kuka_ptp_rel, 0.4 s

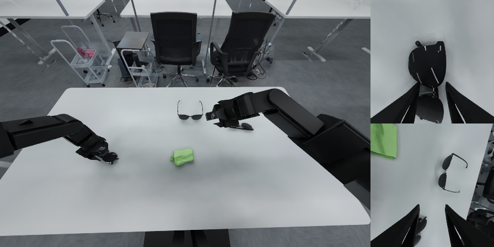R joints -35 37 47 -107 -28 56 62, 488 -110 176, 30 37 -88, 89 23 40, 45. L joints 50 -63 -94 80 -16 -61 14, 359 438 20, -28 -10 -96, -89 40 22, 45. Torso joints 39. Base. Camera 219 27 590, 50 -1 -87, 0 -100 1

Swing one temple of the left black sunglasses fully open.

R: GRIP(44.5)
L: PTP_REL {A1 -0.15, A2 0.41, A3 -0.29, A4 -0.48, A5 0.00, A6 0.83, A7 0.40}
L: GRIP(28.4)
